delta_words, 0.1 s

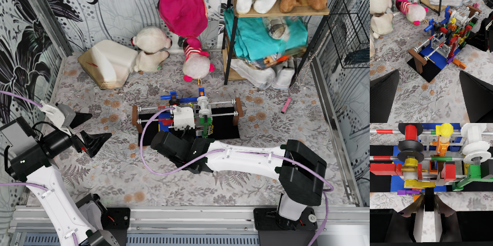R -28 811 414, -4 47 88, 100 -5 7, 14. L -273 669 370, 69 16 71, 72 -1 -70, 89. Camera 963, -3 87 49, 100 3 0

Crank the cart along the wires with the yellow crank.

R right 11 up 19 away 4 tipaway 3 cw 1 tipleft 3 close 7 L right 0 open 1
